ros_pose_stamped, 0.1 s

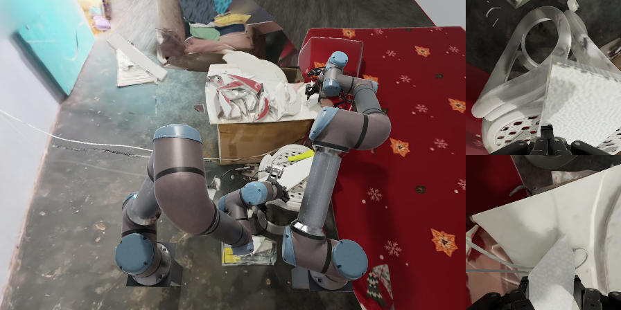R 866 -400 13, 15 8 -99, 16 98 10, 55. L 314 -188 29, 40 -51 -76, 78 63 -1, 1. Camera -142 38 1072, 51 0 -86, 2 -100 1
right_pose: {position: {x: 0.8655, y: -0.4004, z: 0.0131}, orientation: {x: 0.082, y: 0.993, z: 0.044, w: 0.073}}
right_gripper: {position: 0.0545}
left_pose: {position: {x: 0.3137, y: -0.1881, z: 0.0293}, orientation: {x: 0.405, y: 0.847, z: -0.152, w: 0.310}}
left_gripper: {position: 0.0006}

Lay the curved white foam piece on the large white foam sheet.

right_pose: {position: {x: 0.8654, y: -0.4003, z: 0.0114}, orientation: {x: 0.082, y: 0.993, z: 0.043, w: 0.073}}
right_gripper: {position: 0.0136}
left_pose: {position: {x: 0.3133, y: -0.1867, z: 0.0254}, orientation: {x: 0.407, y: 0.848, z: -0.148, w: 0.307}}
left_gripper: {position: 0.0004}
